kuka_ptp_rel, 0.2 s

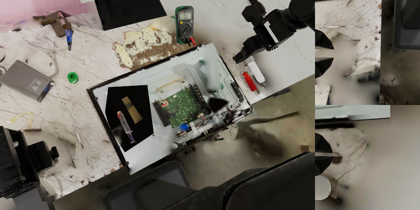R joints -80 -69 87 -74 -103 79 -13, 397 -498 22, 0 0 -100, 3 -100 0, 5. L joints -102 82 -105 -129 -13 -41 -80, 281 280 130, 2 1 -100, -3 100 1, 14. Camera 206 134 713, 18 -30 -94, -40 -89 21

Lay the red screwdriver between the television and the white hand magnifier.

R: PTP_REL {A1 0.00, A2 0.00, A3 0.06, A4 0.01, A5 -0.04, A6 -0.04, A7 -0.05}
R: GRIP(19.0)
L: PTP_REL {A1 0.25, A2 -1.06, A3 -0.17, A4 -0.54, A5 -0.16, A6 1.77, A7 0.13}
L: GRIP(32.7)
